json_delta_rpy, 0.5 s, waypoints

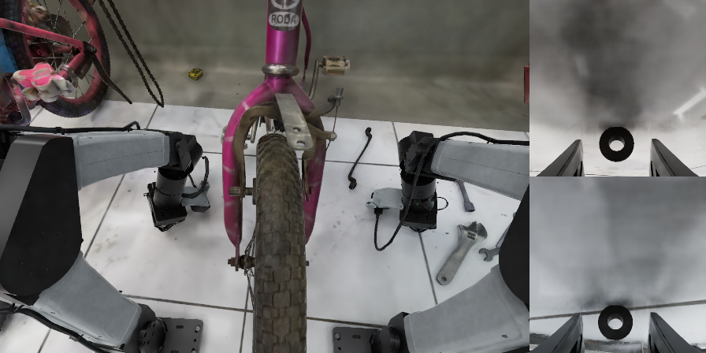R 263 -362 19, -16 -44 -88, 95 -31 -1, 43. L 241 269 22, -24 41 -88, -88 -48 2, 43. Camera 57 -5 564, 50 4 -86, 4 -100 -2

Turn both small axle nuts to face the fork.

{"right": {"position": {"x": 0.8, "y": -0.6, "z": 18.4}, "rotation": {"roll": 12.9, "pitch": -4.3, "yaw": -0.1}, "grip": 0.45}, "left": {"position": {"x": -0.1, "y": -0.3, "z": 18.4}, "rotation": {"roll": -11.9, "pitch": -6.8, "yaw": 0.9}, "grip": 0.44}}
